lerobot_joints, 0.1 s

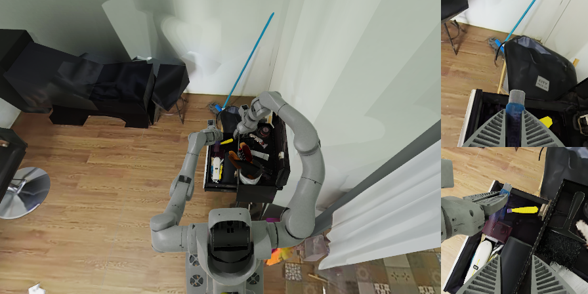R joints 63 -26 -122 -62 145 -66 -18, 614 -100 183, 17 23 -96, 33 -93 -16, 38. L joints 9 -3 15 -66 -52 63 39, 735 16 29, 58 -19 -79, -3 -98 21, 18. Camera -163 38 1340, 52 -2 -85, -4 -100 0
{"right_j1.pos": 63.0, "right_j2.pos": -25.8, "right_j3.pos": -122.0, "right_j4.pos": -62.1, "right_j5.pos": 145.1, "right_j6.pos": -66.0, "right_j7.pos": -17.8, "right_grip.pos": 32, "left_j1.pos": 9.0, "left_j2.pos": -3.3, "left_j3.pos": 15.3, "left_j4.pos": -66.4, "left_j5.pos": -51.9, "left_j6.pos": 62.5, "left_j7.pos": 39.4, "left_grip.pos": 15}

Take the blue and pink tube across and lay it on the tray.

{"right_j1.pos": 62.9, "right_j2.pos": -25.4, "right_j3.pos": -121.9, "right_j4.pos": -61.6, "right_j5.pos": 145.2, "right_j6.pos": -66.1, "right_j7.pos": -17.6, "right_grip.pos": 33, "left_j1.pos": 16.9, "left_j2.pos": -1.4, "left_j3.pos": 7.3, "left_j4.pos": -76.7, "left_j5.pos": -58.5, "left_j6.pos": 62.3, "left_j7.pos": 36.3, "left_grip.pos": 10}
